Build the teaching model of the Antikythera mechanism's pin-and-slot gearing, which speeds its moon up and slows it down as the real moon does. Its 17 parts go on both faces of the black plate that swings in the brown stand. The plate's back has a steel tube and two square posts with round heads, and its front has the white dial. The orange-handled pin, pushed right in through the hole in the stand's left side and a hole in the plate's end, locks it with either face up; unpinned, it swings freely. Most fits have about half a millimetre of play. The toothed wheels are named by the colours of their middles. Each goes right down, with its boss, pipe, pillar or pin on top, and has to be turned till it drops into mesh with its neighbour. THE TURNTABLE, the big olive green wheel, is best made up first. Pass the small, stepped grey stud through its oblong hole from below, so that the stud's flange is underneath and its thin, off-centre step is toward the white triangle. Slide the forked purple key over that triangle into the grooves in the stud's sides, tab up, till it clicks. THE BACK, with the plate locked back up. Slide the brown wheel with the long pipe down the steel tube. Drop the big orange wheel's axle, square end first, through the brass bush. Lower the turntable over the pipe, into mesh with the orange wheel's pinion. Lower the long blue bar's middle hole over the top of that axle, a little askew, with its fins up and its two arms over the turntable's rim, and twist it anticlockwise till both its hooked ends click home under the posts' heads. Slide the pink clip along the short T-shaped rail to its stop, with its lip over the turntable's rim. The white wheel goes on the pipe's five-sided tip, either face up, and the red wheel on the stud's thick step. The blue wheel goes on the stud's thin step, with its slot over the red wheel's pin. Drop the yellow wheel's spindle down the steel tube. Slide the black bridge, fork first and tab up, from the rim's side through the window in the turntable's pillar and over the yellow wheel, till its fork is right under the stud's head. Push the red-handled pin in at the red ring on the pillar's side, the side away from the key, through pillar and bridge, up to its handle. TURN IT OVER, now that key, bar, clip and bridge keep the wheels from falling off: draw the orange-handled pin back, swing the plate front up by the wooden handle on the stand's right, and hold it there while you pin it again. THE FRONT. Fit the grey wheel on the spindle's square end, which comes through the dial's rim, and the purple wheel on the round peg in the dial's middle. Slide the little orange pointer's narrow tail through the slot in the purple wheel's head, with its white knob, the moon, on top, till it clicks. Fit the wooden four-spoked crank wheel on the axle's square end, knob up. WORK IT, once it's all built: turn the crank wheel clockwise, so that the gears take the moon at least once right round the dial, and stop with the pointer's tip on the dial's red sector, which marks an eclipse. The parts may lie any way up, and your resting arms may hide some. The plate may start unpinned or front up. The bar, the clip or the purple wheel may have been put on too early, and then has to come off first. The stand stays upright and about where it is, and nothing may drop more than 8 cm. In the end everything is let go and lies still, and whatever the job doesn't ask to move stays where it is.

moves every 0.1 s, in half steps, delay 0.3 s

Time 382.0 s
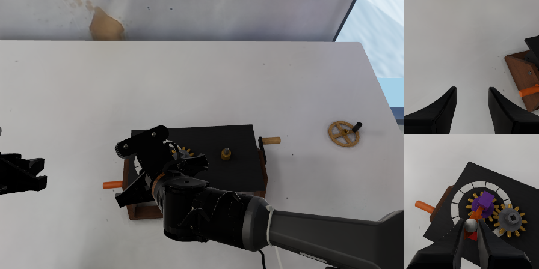C558 R481632312470577557588500547015 L424624312513575565598500480039

R503502512
R502500510
R502500510
R503502507
R503500505
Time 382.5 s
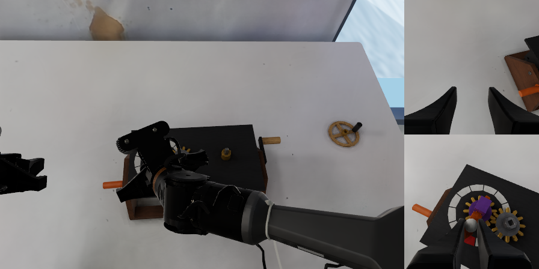C558 R481632314470576557588500547015 L424624312513575565598500480039

R503500505
R503500505
R503500505
R503500505
R503500505
R502500504
R502502504
R503500505
R502500504
R502502504502502499514
R502500504502502499514
R504500503502502499510
R496498486
